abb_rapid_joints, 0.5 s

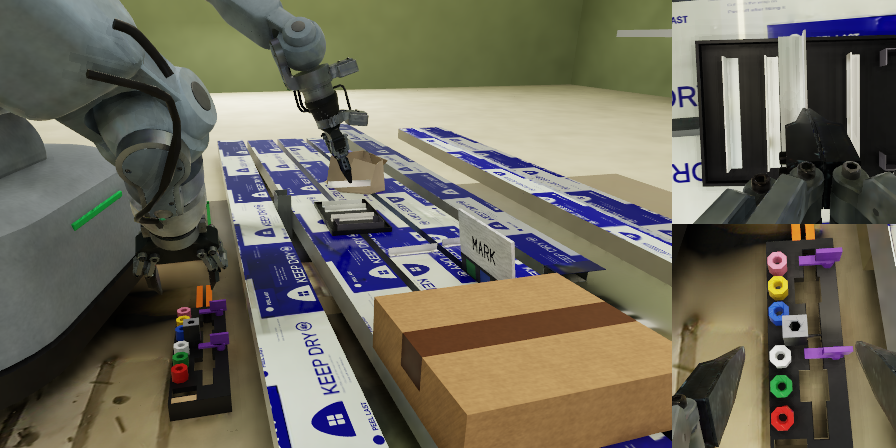R joints -28 28 -61 107 9 -9 -33, 185 -108 138, -13 54 -83, 97 23 0, 64. L joints 40 -24 28 -100 -108 25 -46, 415 368 156, 33 8 -94, 21 -98 -1, 0. Camera 379 -722 448, 1 94 -34, 100 -1 0
T_ROB_R: MoveAbsJ [-28.5,27.8,-60.8,107.3,9.0,-8.9,-32.9], vmax, fine, tool0;
T_ROB_R: g_MoveTo 63.6;
T_ROB_L: MoveAbsJ [39.9,-24.0,28.3,-99.8,-107.7,25.2,-45.7], vmax, fine, tool0;
T_ROB_L: g_MoveTo 0.2;

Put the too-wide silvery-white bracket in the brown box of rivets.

T_ROB_R: g_MoveTo 62.5;
T_ROB_L: MoveAbsJ [39.0,-17.5,25.0,-97.5,-114.7,26.0,-43.9], vmax, fine, tool0;
T_ROB_L: g_MoveTo 0.0;
